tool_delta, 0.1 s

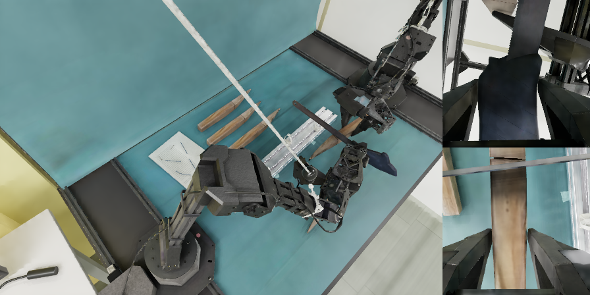R 357 632 491, -17 98 -11, -55 0 83, 27. L 357 617 404, 58 6 82, -14 -97 18, 45. Camera 792, 0 83 56, 100 0 0

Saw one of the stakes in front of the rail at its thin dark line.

R500500500500501500473 L480483485504494502455
